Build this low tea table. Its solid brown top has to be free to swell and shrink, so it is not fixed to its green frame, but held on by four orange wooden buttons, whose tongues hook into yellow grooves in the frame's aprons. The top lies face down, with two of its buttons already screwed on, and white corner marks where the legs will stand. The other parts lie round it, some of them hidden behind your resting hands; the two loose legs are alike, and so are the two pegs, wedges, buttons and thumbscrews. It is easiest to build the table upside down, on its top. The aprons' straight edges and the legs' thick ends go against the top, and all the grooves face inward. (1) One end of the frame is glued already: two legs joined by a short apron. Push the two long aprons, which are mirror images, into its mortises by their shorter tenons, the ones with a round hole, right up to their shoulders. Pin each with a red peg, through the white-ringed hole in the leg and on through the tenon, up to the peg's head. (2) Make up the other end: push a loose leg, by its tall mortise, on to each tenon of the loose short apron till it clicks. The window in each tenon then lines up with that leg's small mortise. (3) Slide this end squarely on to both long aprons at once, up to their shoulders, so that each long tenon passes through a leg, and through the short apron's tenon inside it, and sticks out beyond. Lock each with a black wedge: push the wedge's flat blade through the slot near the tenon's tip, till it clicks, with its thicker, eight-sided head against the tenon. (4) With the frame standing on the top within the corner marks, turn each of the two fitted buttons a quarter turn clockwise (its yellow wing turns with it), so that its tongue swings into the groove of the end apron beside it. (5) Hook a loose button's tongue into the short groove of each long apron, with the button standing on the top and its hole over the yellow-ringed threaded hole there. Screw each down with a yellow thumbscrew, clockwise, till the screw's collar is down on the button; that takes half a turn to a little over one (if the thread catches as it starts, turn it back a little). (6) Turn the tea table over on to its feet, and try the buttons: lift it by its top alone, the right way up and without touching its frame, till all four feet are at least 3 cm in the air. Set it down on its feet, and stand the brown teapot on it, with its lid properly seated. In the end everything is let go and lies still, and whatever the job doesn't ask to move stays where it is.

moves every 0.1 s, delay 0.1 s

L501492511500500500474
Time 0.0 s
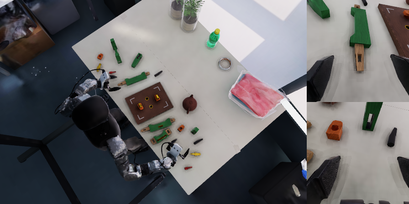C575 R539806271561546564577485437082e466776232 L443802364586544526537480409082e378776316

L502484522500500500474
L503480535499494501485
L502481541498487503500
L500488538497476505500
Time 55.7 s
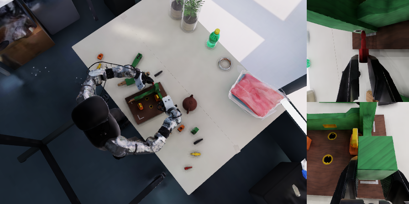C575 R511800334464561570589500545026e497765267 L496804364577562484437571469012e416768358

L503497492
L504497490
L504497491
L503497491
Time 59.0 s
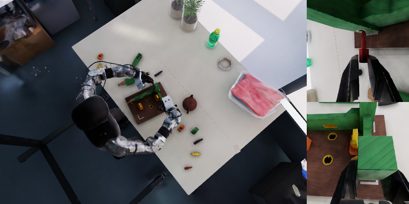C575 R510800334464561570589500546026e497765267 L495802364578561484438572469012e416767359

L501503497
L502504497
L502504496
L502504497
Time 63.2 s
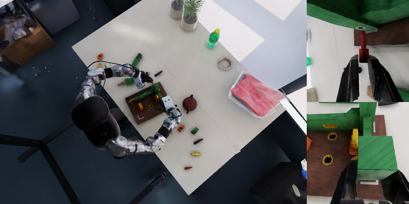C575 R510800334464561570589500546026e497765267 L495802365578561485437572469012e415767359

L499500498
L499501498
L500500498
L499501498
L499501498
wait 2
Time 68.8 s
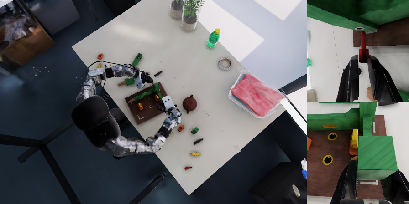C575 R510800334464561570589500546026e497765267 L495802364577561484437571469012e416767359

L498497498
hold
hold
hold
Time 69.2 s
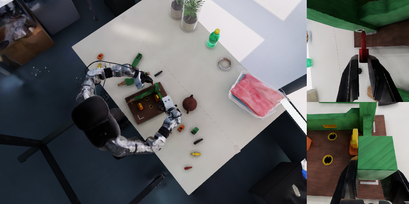C575 R511800334464561570589500546026e497765267 L494801364578561484437572469012e415767359

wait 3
L501502499
L502503499501499500490
L503503499
L502502497
L503503496
L503503496
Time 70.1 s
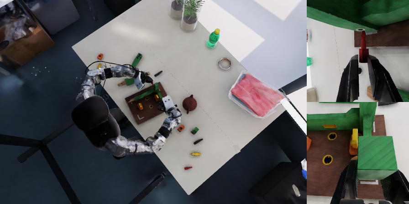C575 R511800334464561570589500545026e497765267 L495802364578561485438572468012e415767359

L503504497
L503504498
L504503498
L504503498
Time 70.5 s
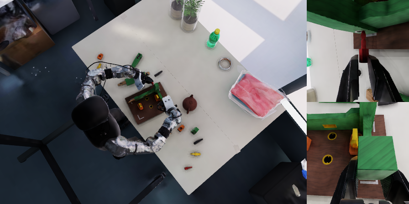C575 R511800334464561570589500545026e497765267 L495802363578561485438571468012e415767358

L503501496
L502500494
L503499492
L503499491
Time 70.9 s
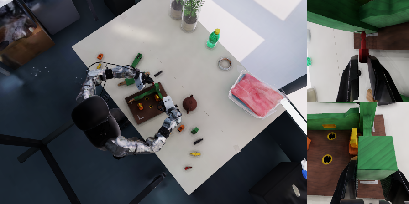C575 R511800334464561570589500545026e497765267 L496803363578561486438571468012e415768358

L503500491
L503500491500503499490
L503500491500504499490
L503500491500504499490
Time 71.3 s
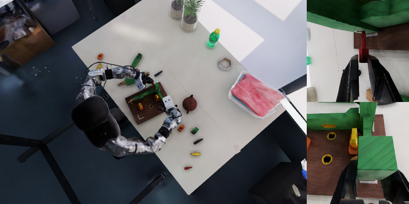C575 R511800334465561570589500545026e497765267 L496803363578562487438571467012e415768358

L503500491500504499490
L503500491500503499490
L503500492500503499490
L502500493
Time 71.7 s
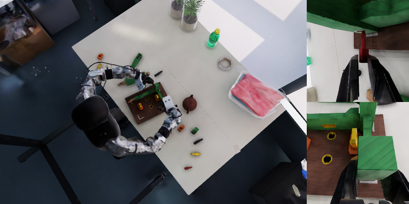C575 R511800334465561570589500545026e497765267 L496803363578562487438572468012e415768358

L501500495
L500499498
L499500498
L498500500
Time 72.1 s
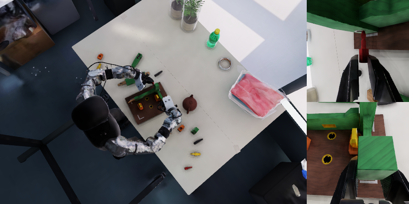C575 R511800334464561570589500545026e497765267 L496803363578561487438572469012e415768358

L497500503
L497500504
L498499504
L499499504
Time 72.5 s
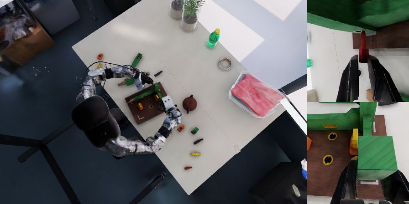C575 R510800334464561570589500546026e497765267 L495803363578561484437572470012e415767359

L499499503
L499499503
L499499504
L499499504
L500499504
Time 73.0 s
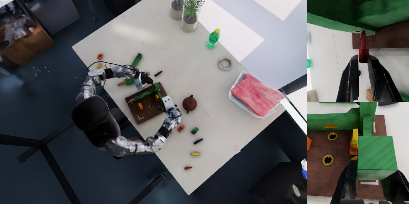C575 R510800334464561570589500546026e497765267 L495803363578561484437572470012e415767359

L500499503
L500499503
L500499502
hold
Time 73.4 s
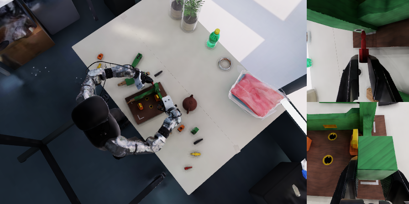C575 R510800334464561570589500546026e497765267 L495803364578561484438572469012e415767359

hold
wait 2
L494500512
L488500524
L473501532493491505490
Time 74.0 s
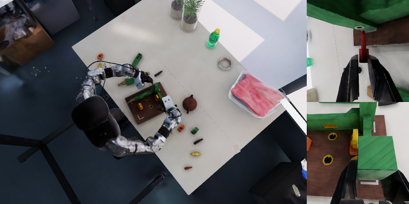C575 R510800334464561570589500546026e497765267 L494802366578561485438572470012e414766359

L462501532486483509490
L450498526481477512490
L446495520480475512490
L443493515480474512490
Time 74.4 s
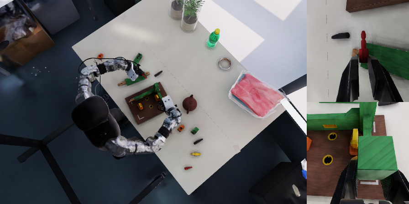C575 R510800334464561570589500546026e497765267 L478803378572569491438558447012e406762360

L444491512480474512490
L444491512480474512490
L444491513479474512490
L448494514480475511490
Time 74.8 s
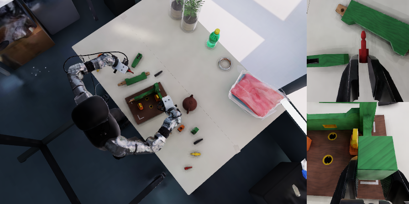C575 R510800334464561570589500546026e497765267 L456801383561579495452532418012e393754359

L451497515482476510490
L460505514485477510490
L466511513486479510490
L478520509491485507490
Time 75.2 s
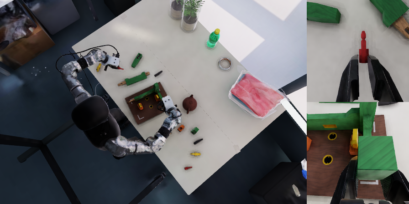C575 R510800334464561570589500546026e497765267 L441801387552585493473509404012e389747357

L485528506494491505490
L490522502498496504490
L490512503500498504490
L491506502501499504490
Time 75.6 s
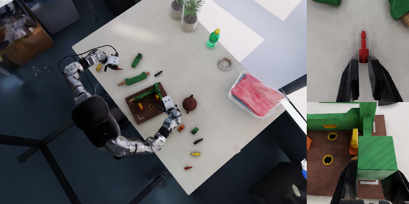C575 R511800334464561570589500546026e497765267 L439806388551586491483500402012e390751358

L491505503501499503490
L491505503501499503490
L492504503501499503490
L495502503
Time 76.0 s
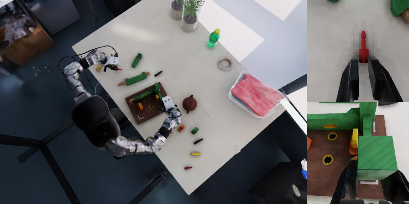C575 R511800334464561570589500546026e497765267 L438807388550586492483500402012e390751357

L496502502
L497501501
hold
hold
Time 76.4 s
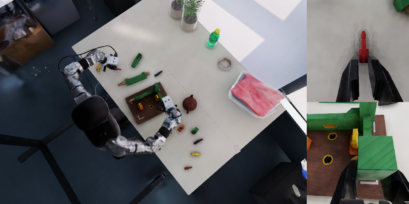C575 R511800334464561570589500546026e497765267 L437808389548587493483501401012e390751357

hold
L501503500
L501506500
L501506500
L500506499
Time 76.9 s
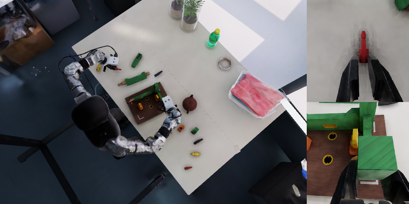C575 R511800334464561570589500546026e497765267 L437809389548587493483501401012e390751357

L501506499
L501505499
L501503499
hold
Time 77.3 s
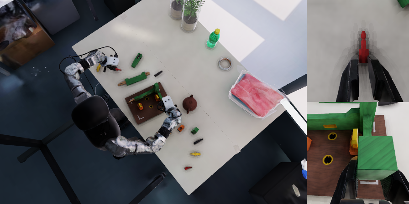C575 R511800334464561570589500546026e497765267 L437810389548587493483501401012e390752357

L501501499
L501501499
hold
hold
L501500499499500500532
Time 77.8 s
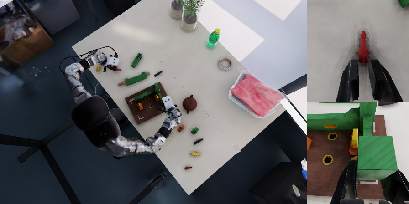C575 R511800334464561570589500546026e497765267 L437810389548587493483501401012e390753357

L501500499500500500532
L500500500500500500524
L499501500500500500506
hold
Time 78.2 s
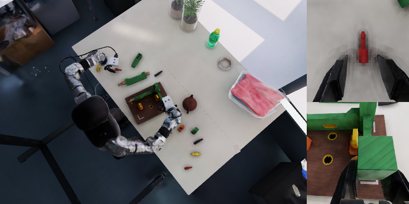C575 R511800334464561570589500546026e497765267 L437810389548587493483501401043e390753357

hold
hold
L494487500
L487474501500499499500
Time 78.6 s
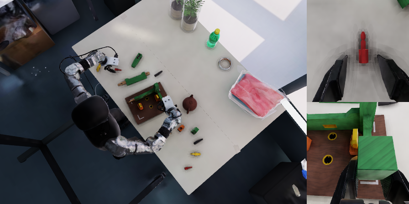C575 R511800334464561570589500546026e497765267 L436810389548588493483501401043e389751357

L506468486500492493500
L531467471501486486500
L552474458501484484500
L561477455501484484500
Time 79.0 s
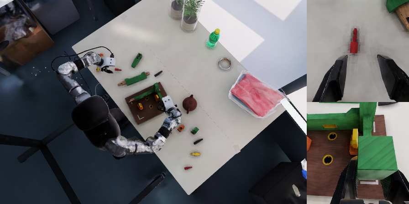C575 R511800334464561570589500546026e497765267 L436803384552586500496503400043e385743355

L561481454502485485500
L551490450500485489500
L546497447498486492500
L542501446497486495500
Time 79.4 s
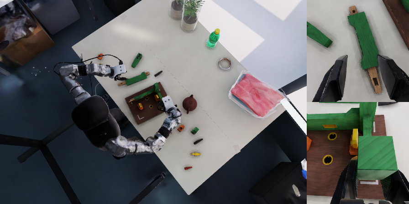C575 R511800334464561570589500546026e497765267 L459794370568572516516507402043e388749356

L540503446498487496500
L540503449499487496500
L539505457500486495500
L538506465501486494500
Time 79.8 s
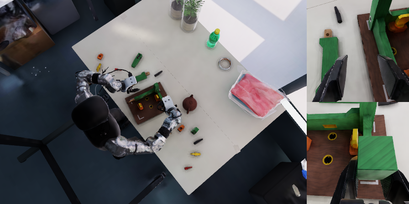C575 R511800334464561570589500546026e497765267 L477792352572565526533501406043e404768356

L533513486502488496500
L530517501504492497500
L518513506503496499500
L509505501
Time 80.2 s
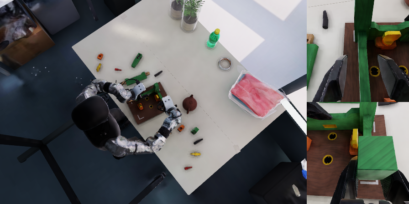C575 R511800334464561570589500546026e497765267 L489797347570561536546500411043e418778350

L503499498
L503497495
L503497495
L503497495
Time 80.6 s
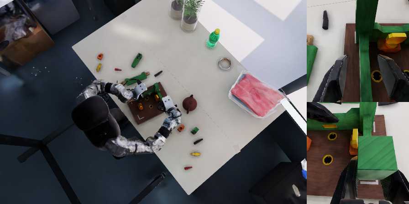C575 R511800334464561570589500546026e497765267 L490798348570561538547501412043e419778349

L502498496
L501498497
L501498498
hold
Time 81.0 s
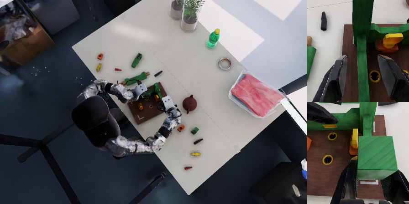C575 R511800334464561570589500546026e497765267 L490797347571560537546501411043e419778349

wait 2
L506503503
L510505506500499500500
L509506508
L507507507
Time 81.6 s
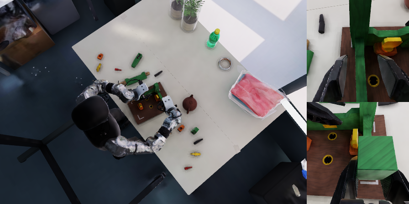C575 R511800334464561570589500546026e497765267 L492798348571560537546500411043e420778349

L506507506
L507507505
L506507505
L505506505
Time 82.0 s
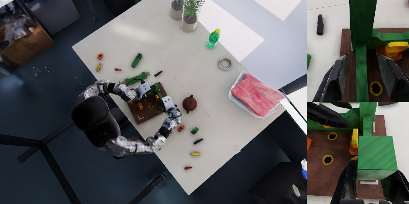C575 R511800334464561570589500546026e497765267 L495800349571560537546500411043e422778349

L505506505
L506505505
L504504504
L501502503
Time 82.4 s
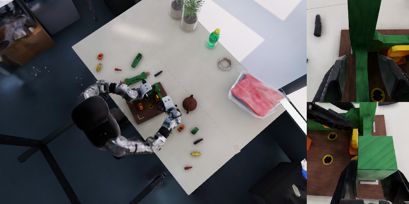C575 R511800334464561570589500546026e497765267 L497802350571560537546501411043e423778349

hold
hold
L500500501500500501460
L500500501500500501460
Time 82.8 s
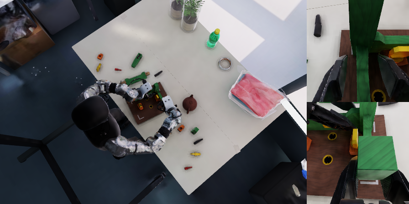C575 R511800334464561570589500546026e497765267 L497802350571560537546501411036e423778349

L500501501500500501472
L500501499499500500487
L500501499499500500487
L500501499499500500487
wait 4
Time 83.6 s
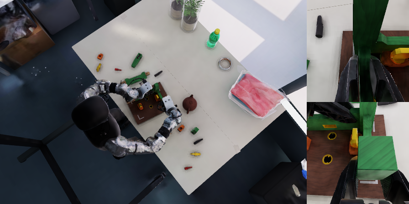C575 R511800334464561570589500545026e497765267 L497802351570560538547501412014e423778349

L497501498
L494501497
L492501495
L491501494
L493501495
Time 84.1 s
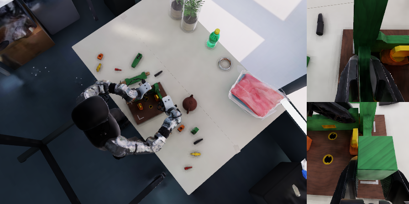C575 R510800334463561570589501546026e497765267 L495802350570560538548500412014e422778348

L493501495
L493501495
L492500494
L492500494
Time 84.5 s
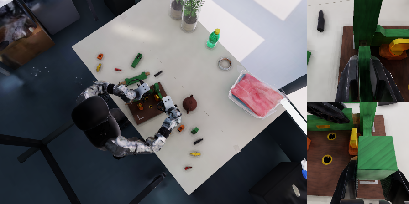C575 R511800334464561570589500545026e497765267 L493802349570560538548500412014e420779348

L493500495
L493500495
L493500495
L492500495
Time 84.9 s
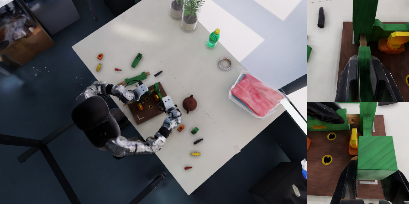C575 R511800334464561570589500545026e497765267 L491802348570560538547500412014e418780348

L491500496
L493500498
L495500500
L497500501
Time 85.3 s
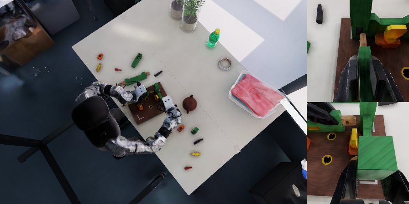C575 R511800334464561570589500545026e497765267 L489802346571560537546499411014e417780347

L498500501
L498500502
L498501502
L499500501
hold
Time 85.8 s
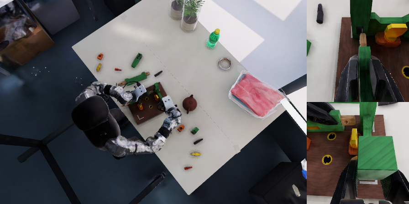C575 R511800334464561570589500545026e497765267 L489802346571560537546500411014e417780347

hold
L499489501
L499477502
L495471513
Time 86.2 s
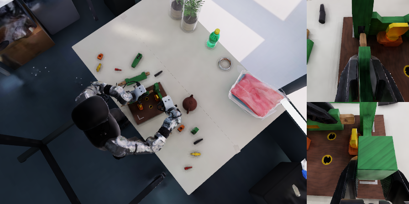C575 R511800334464561570589500546026e497765267 L488800346570561538547502412014e416779348

L489474526
L485481533
L488483530
L490486526
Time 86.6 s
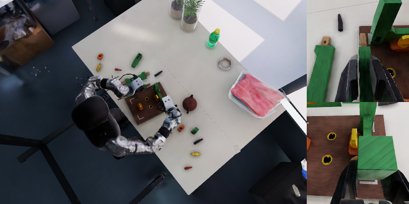C575 R511800334464561570589500546026e497765267 L484793356569561539547503412014e413774353

L492486523
L496490514
L499494507
L501497502
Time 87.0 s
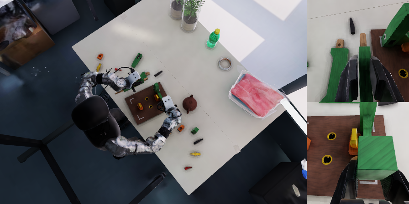C575 R511800334464561570589500546026e497765267 L481790362570561538546502411014e408770356

L501497503
L501497503
L501497503
L501498502
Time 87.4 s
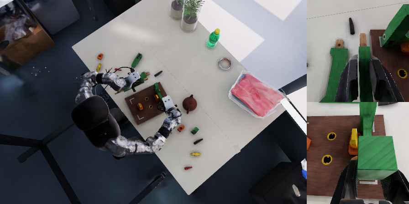C575 R511800334464561570589500546026e497765267 L481790362570561537546501411014e408770356

L501498501
L501498501
hold
hold
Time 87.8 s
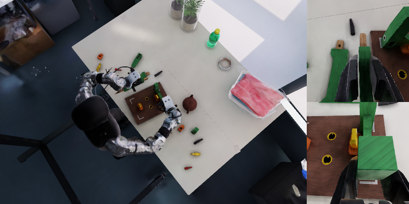C575 R511800334464561570589500546026e497765267 L481789363570561537546501411014e408770356

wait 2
R500487499500501500490
R500473499500502500490
R500466495501515501490
R499466492501526502490
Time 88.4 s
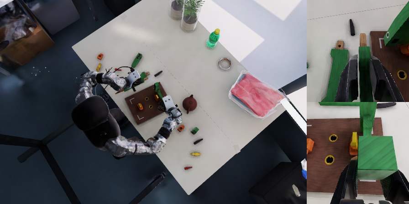C575 R511795333467562571591499542026e498764264 L481789363570560537546500411014e408770356

R496474484501534502490
R496479480500536501490
R498485474500538500490
R500488471500539500490
